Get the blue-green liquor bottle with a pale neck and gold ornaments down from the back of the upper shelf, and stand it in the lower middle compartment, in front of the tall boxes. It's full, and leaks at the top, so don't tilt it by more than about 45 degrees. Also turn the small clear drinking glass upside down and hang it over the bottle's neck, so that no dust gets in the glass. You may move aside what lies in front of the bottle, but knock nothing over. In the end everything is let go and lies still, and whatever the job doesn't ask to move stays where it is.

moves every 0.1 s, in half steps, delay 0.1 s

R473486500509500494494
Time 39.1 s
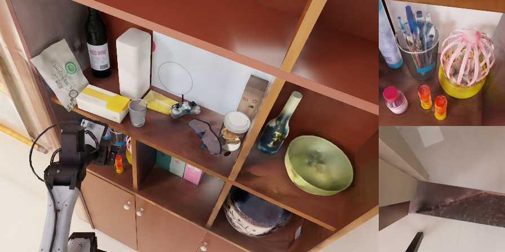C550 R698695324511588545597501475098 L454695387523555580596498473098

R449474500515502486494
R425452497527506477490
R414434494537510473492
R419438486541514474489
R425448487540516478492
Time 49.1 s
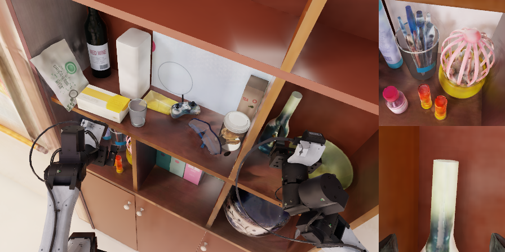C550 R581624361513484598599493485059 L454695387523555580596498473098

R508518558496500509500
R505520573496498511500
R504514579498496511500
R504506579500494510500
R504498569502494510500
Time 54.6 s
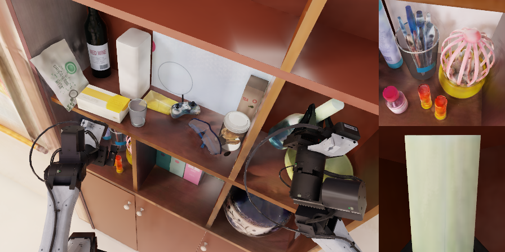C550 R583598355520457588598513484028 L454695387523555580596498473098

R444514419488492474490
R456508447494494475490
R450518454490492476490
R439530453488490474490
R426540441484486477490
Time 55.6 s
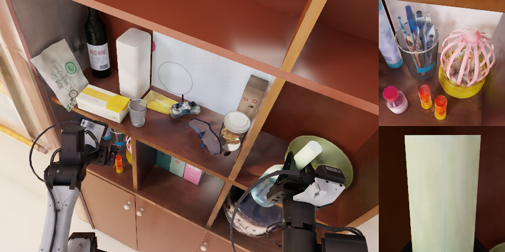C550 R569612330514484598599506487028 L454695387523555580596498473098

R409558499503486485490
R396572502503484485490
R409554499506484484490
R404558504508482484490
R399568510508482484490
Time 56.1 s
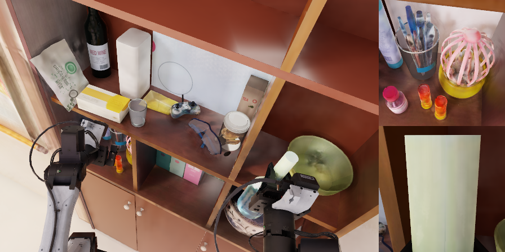C550 R563622330514491599599505487028 L454695387523555580596498473098

R390582514508480484490
R404564511509480486490
R402568513509480486490
R401574517509478487490
R394586521511478485490
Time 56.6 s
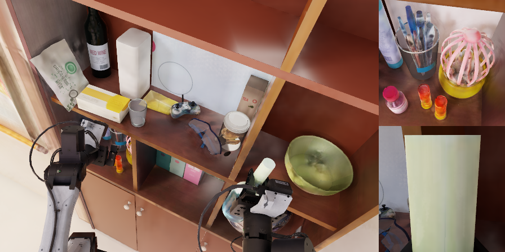C550 R555632332512492599599505488028 L454695387523555580596498473098

R404574519510478483490
R404578521508478484490
R409580524509478486490
R410588528507478488490
R422576525507480486490
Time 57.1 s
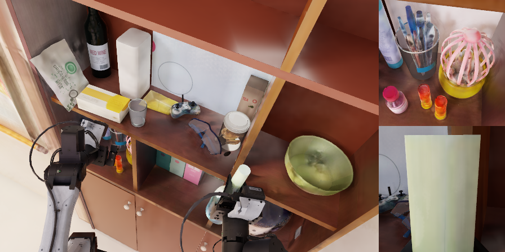C550 R545643334507490599600504493028 L454695387523555580596498473098

R420582525505478486490
R420586525505478488490
R417594530505478488490
R428582525503480487490
R428588525503480485490
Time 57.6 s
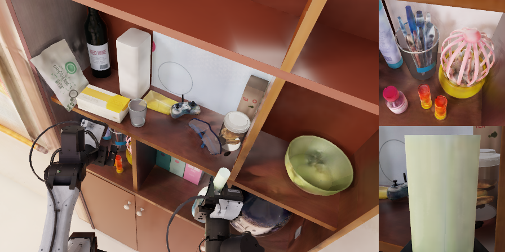C550 R536654338502489599600504498028 L454695387523555580596498473098

R430590525502478489490
R429598529502478489490
R440584523502480489490
R438590523502480489490
R438590525500480490490
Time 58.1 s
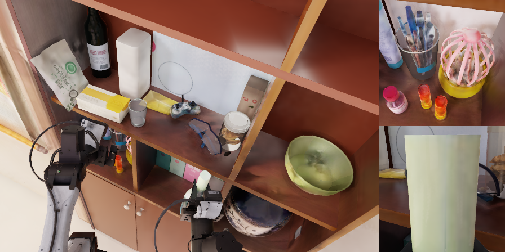C550 R528666343495488599600501505028 L454695387523555580596498473098

R435598530500480492490
R448584525500484490490
R450590524500482490490
R451592526500482490490
R446598531498482492490
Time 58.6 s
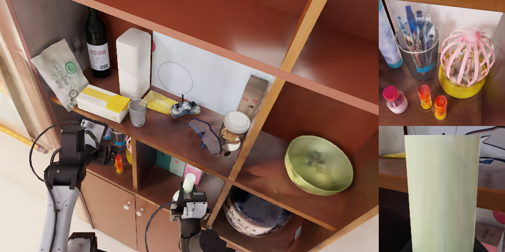C550 R520678347488487599599501512028 L454695387523555580596498473098

R457586525498484490490
R457586529498484490490
R458580531499484494490
R455586537499482496490
R464572529499486494490
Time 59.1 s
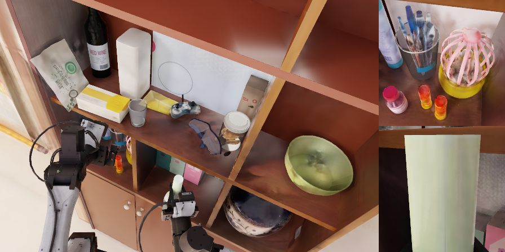C550 R513691353481488597598499519028 L454695387523555580596498473098

R465564535499486496490
R467550543500486500490
R465548553501484504490
R475530541501488506490
R478528546501488506490
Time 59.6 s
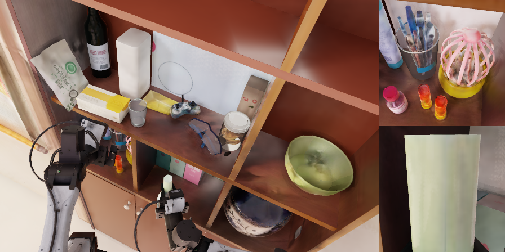C550 R507707361474491596596495526028 L454695387523555580596498473098

R476524553501488506490
R472524562504484507490
R481516548501488506490
R485524551500488502490
R485526557501488504490
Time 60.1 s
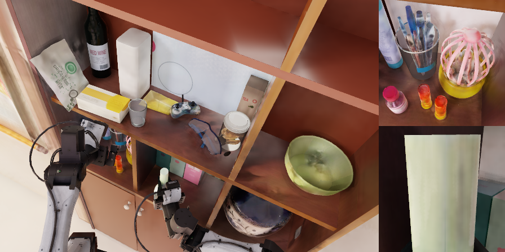C550 R504715372468491594595496532028 L454695387523555580596498473098

R481524558501484506490
R485536559501484504490
R488542552500486502490
R489536540500488502490
R489530523498490500490
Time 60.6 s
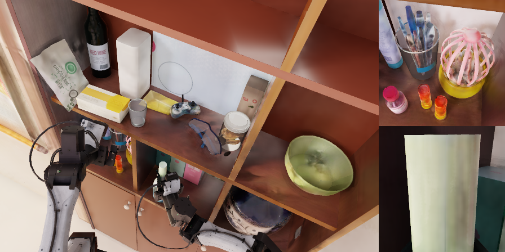C550 R502723384461491592592497538028 L454695387523555580596498473098

R490534511498492499490
R491542504497494497490
R493550504495496495490
R495552505494498493490
R497556505494500491490
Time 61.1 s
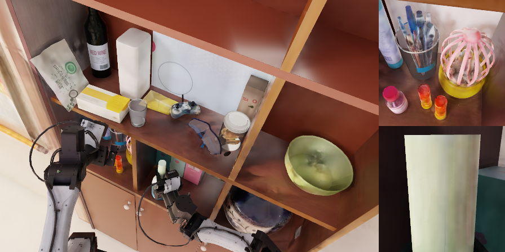C550 R501724386458489590591498542028 L454695387523555580596498473098

R497562505494500491490
R497568505491500490490
R499574504491500488490
R499580504491500488490
R499580506491500488490
R499580506491500488490
R499580504490500486490
R499580504490500486490
R499580504490500486490
R499580504490500486490
R499580504490500486490
R499580504490500486490
R499578504490500486490
R499578504491500488490
R499576504491502488490
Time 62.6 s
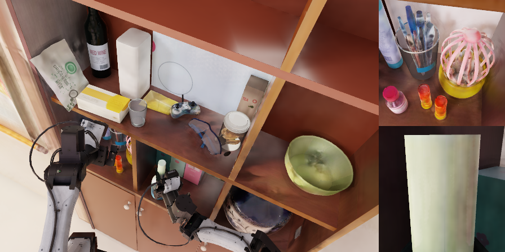C550 R500724386457489590590498543028 L454695387523555580596498473098

R501576504491502488490
R501576504491502488490
R501576504490502486490
R501576504490502486490
R500538500496500493490
R500500498500500500490
R500504498500500498538
R500506500500500498538
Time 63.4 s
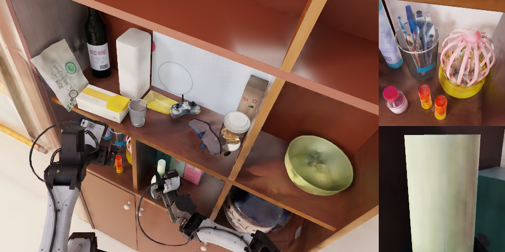C550 R500724386457488590590499543032 L454695387523555580596498473098

R500508500500500498528
R502520500497502495500
R504526501496502493500
R504526501496502493500
R504526501494502493500
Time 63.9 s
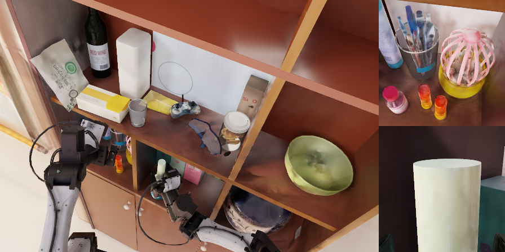C550 R500721386457486589590500544064 L454695387523555580596498473098

R514524480494504493500
R523520460494504493500
R535518438494504491500
R539506421494504491500
R538498411494504491500
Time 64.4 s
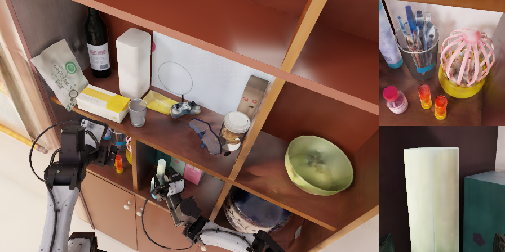C550 R504722381456485589590501544064 L454695387523555580596498473098

R542500408494504491500
R547508413493504489500
R552516416493506487500
R542520436493506487500
R544520436493506487500
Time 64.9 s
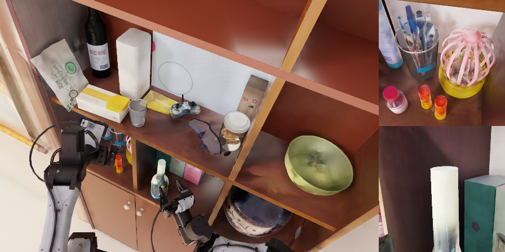C550 R510717364455485588589502546064 L454695387523555580596498473098

R554520432493504487500
R562520422493504487500
R549516437493504487500
R551518438493502487500
R563524436492502485500
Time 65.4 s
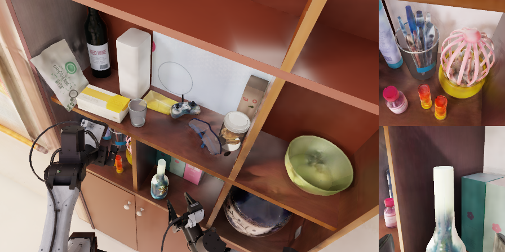C550 R517714352453486587588502548064 L454695387523555580596498473098

R571526428490500486500
R556522441491502488500
R561522444491502490500
R570530442491500488500
R581534435489500486500
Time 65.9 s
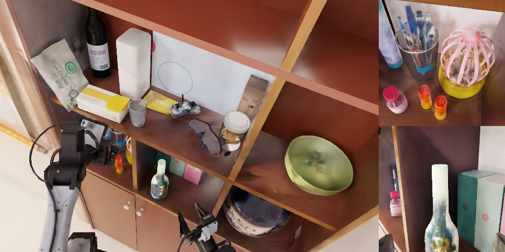C550 R527712341450490586586500550064 L454695387523555580596498473098

R564528450491500490500
R567528453491500490500
R577542453490498484500
R587542444488498484500
R568538457490498486500
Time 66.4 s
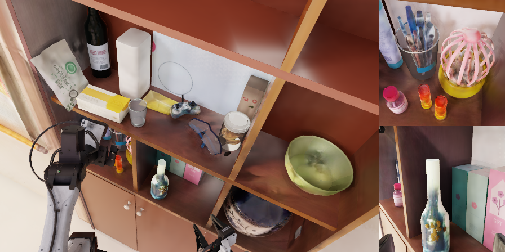C550 R539710332447492584585501553064 L454695387523555580596498473098

R566540459491498488500
R569552461490498484500
R570552459490496484500
R563546462492498485500
R543550473492498485500
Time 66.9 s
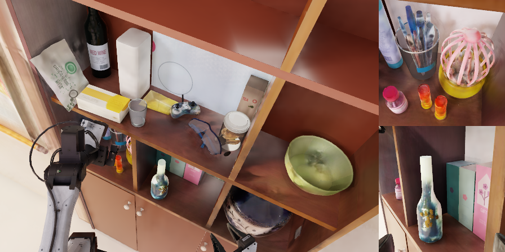C550 R551708325445494583583502555064 L454695387523555580596498473098

R538556477492500483500
R536558479492500483500
R538556479492500483500
R535554481494500485500
R533554482494500485500
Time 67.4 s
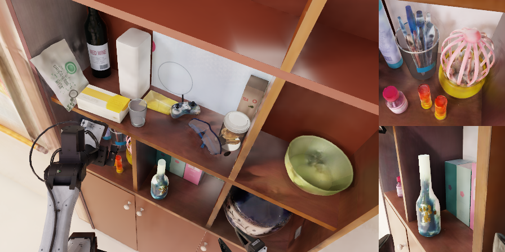C550 R556707322444495582582503557064 L454695387523555580596498473098

R531558482494500483500
R530554480494500483500
R531556482494500483500
R525556486494500483500
R520558489494500483500
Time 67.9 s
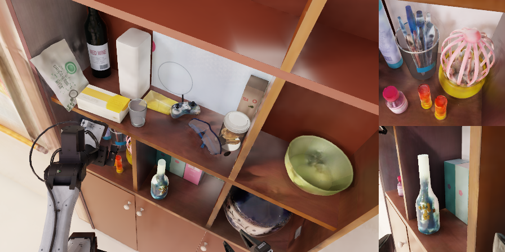C550 R559707320443494582582503557064 L454695387523555580596498473098

R516560490494500483500
R516560490494500483500
R514558490494500483500
R514558490494500483500
R514558490494500483500
R514558490494500483500
R514558490494500483500
R514558490494500483500
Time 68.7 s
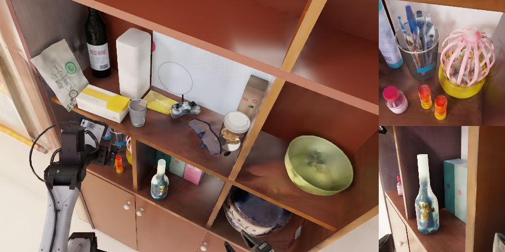C550 R560708320443495582582502557064 L454695387523555580596498473098

R513544493495502489500
R507524496497502495500
R506512499
R506510501
R506510501
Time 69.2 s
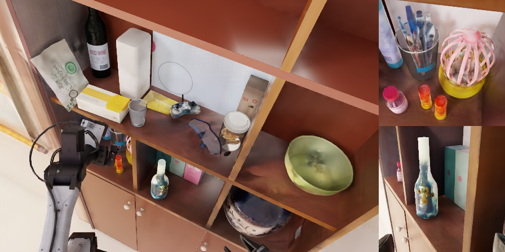C550 R561713318442500581581499558064 L454695387523555580596498473098

R504510501
R504510501
R504510501
R506510501
R504510501
R505510503
R505508503
R505508503
R505508503
R505508503
R505508503 L490482476503496503500
R505508503 L480464449508492506500
R504506501 L480422433516486508494
R502504501 L483380428528482512494
R502504501 L499362453531480509494
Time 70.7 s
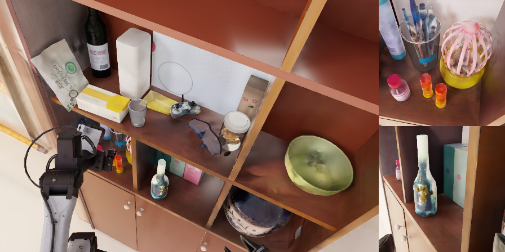C550 R561714318442500581581499558064 L453693381521556580597499476096

L512364474532478505500
L516394498531474499495
L511422512528466495500
L511440522531462493495
L512444524535458492500
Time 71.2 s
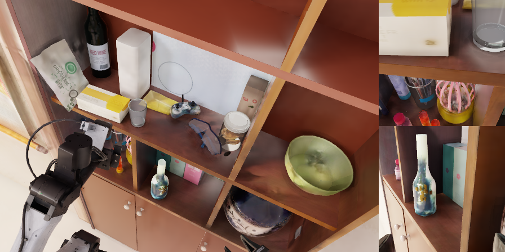C550 R562714318442501582582499558064 L463666374519534592597507478086

L519456520535456492495
L523476519530454495500
L512494518518458500500
L507500513515460503500
L507496504515466501500
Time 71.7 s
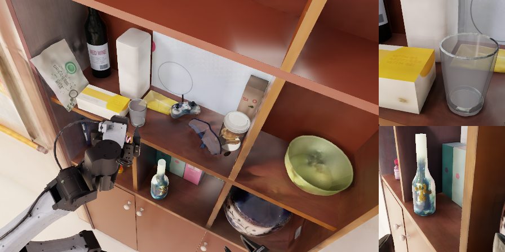C550 R562714318442501582582499558064 L474657378507512599600503493081

L511496502513472501500
L511502502507478504500
L506504501506482507500
L506504501504486507493
L508506498504488507493
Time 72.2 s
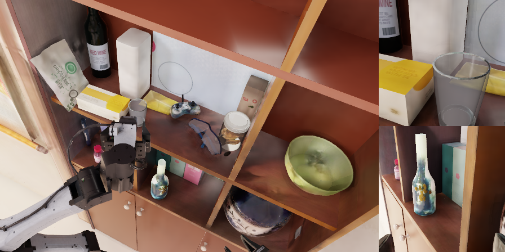C550 R562714318442501582582499558064 L478655378495503600600498505079

L512506499503488505500
L514508499502490508500
L516508498502490508500
L510508498500492508500
L503510497498494509500
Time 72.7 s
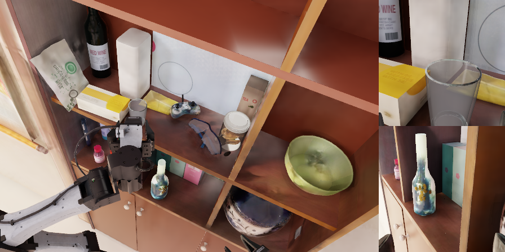C550 R562714318442501582582499558064 L480654378490500600599497510074

L500510498497496507500
L501508498499498506500
L502508500499498506500
L501508498499498506500
L501508498
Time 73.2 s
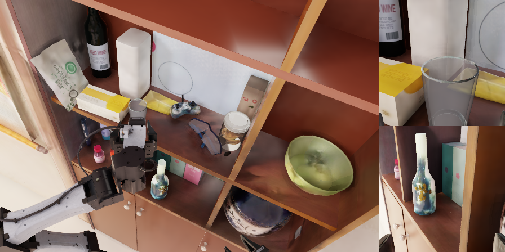C550 R562714318442501582582499558064 L481654379489500599599499511074

L501508498
L501508498
L501508498
L501506498
L500504498
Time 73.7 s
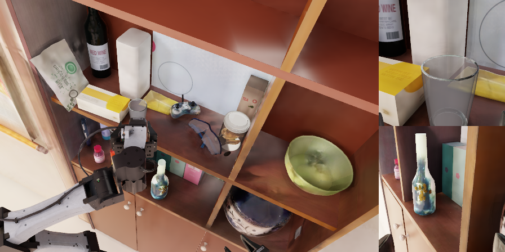C550 R562714318442501582582499558064 L482655379488500599599500512074

hold
hold
L503500520
L504500542
L504502567
L505500583
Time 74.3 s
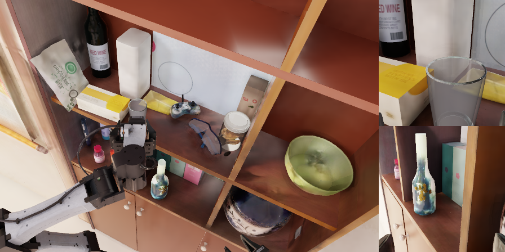C550 R562714318442501582582499558064 L480655382485500599599501515074

L510496561501510498500
L513492554501512496500
L505484554504510493500
L500484553504508493500
L504486544503508493500
